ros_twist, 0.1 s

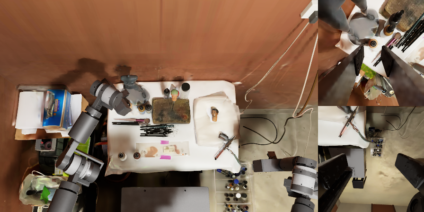R 298 -400 195, 3 4 -100, 3 -100 -3, 86. L 595 200 144, 13 -18 -97, -81 -58 0, 30. Camera 228 39 1322, 28 0 -96, 0 -100 0

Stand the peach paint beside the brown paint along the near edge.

right_twist: {linear: {x: 0.000, y: 0.000, z: 0.000}, angular: {x: 0.00, y: 0.00, z: 0.00}}
right_gripper: {position: 0.086}
left_twist: {linear: {x: 0.001, y: 0.002, z: 0.003}, angular: {x: 0.07, y: 0.12, z: 0.03}}
left_gripper: {position: 0.029}
